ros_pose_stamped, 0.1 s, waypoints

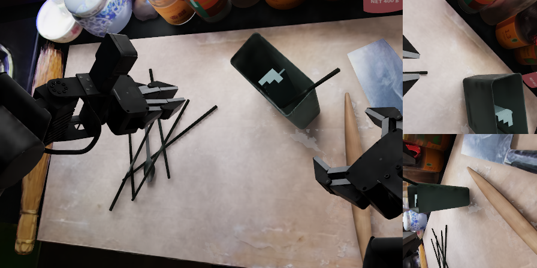R 281 -156 174, 54 54 -64, -71 70 -1, 81. L 366 131 121, 36 -44 -83, -80 -60 -3, 20. Camera 144 -195 735, 23 39 -89, 9 -92 -37
right_pose: {position: {x: 0.2815, y: -0.1558, z: 0.1737}, orientation: {x: -0.351, y: 0.835, z: 0.160, w: 0.392}}
right_gripper: {position: 0.0813}
left_pose: {position: {x: 0.3657, y: 0.1315, z: 0.1210}, orientation: {x: 0.854, y: -0.428, z: 0.270, w: 0.121}}
left_gripper: {position: 0.0195}

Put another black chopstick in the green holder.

right_pose: {position: {x: 0.2811, y: -0.1555, z: 0.1742}, orientation: {x: -0.347, y: 0.835, z: 0.160, w: 0.396}}
right_gripper: {position: 0.0819}
left_pose: {position: {x: 0.3679, y: 0.1622, z: 0.0909}, orientation: {x: 0.920, y: -0.347, z: 0.174, w: 0.055}}
left_gripper: {position: 0.0204}
